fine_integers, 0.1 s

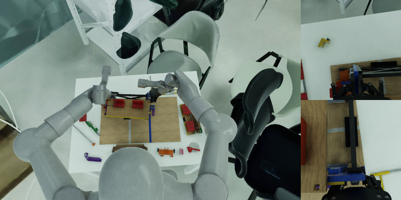R 554 -61 78, 6 51 -86, 99 -11 0, 28. L 573 154 130, 44 -6 -90, -10 -99 2, 8. Camera 18 -35 1278, 40 -2 -92, -7 -100 -1
55379,-6133,7770,-20351,-18189,-5640,2790,57289,15393,12986,30202,-1475,6972,788

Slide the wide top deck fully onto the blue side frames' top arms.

55137,-5547,7776,-20070,-18439,-5542,0,56600,15815,12898,30276,-1078,6984,0
